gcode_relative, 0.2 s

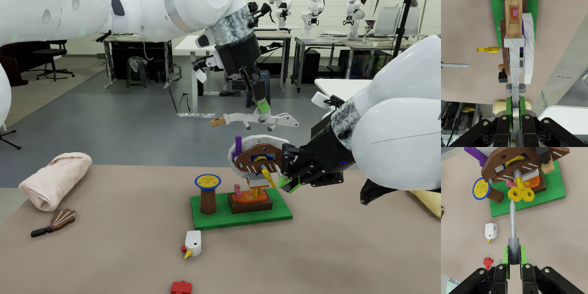R 401 -111 206, 43 44 -79, 7 -89 -45, 16. L 574 -66 302, 9 -37 -93, 98 20 1, 11. Camera -112 2 541, 89 4 -45, 4 -100 0

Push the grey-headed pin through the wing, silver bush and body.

T1 G91 G1 X28.0 Y-1.8 Z0.1 A2.3 B-2.5 C4.0 S0.0
T2 G91 G1 X2.3 Y-2.8 Z-17.0 A0.0 B0.4 C0.9 S0.0
